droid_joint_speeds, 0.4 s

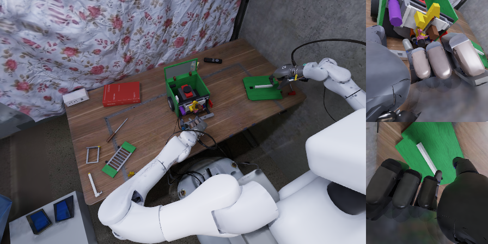R joints -90 -57 37 -113 -38 14 49, 438 -491 139, -7 -26 -96, -99 14 3, 29, tips -63 -142 232, -62 -181 230, -25 -142 141, -5 -144 132, 11 -151 128. L joints 13 72 76 -139 143 -34 4, 483 93 118, 99 -2 -16, -8 -94 -33, 35, tips -73 141 216, -73 188 220, -35 149 126, -22 154 116, -3 163 109. Camera 30 341 963, 46 -23 -86, -45 -89 0

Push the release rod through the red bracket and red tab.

[-0.04, 0.03, -0.05, 0.11, -0.23, -0.11, -0.09, 0.68, 0.000, 0.000, 0.000, 0.000, 0.000, 0.000, 0.000, 0.000, 0.000, 0.000, 0.000, 0.000, 0.000, 0.000, 0.000, 0.00, 0.00, 0.00, 0.00, 0.00, 0.00, 0.00, 0.61, 0.000, 0.000, 0.000, 0.000, 0.000, 0.000, 0.000, 0.000, 0.000, 0.000, 0.000, 0.000, 0.000, 0.000, 0.000]
